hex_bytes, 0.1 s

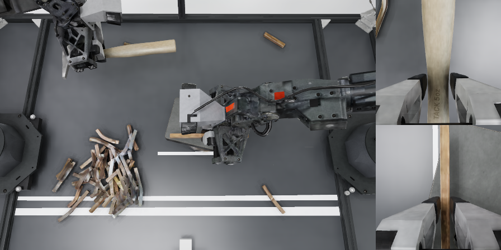R 31 574 151, -42 91 0, -1 0 100, 9. L -208 558 346, 20 98 4, 14 1 -99, 23. Camera 704, -1 96 29, 100 1 0

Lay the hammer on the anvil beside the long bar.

7F27FD814800800800FFF800800800800800800FFF
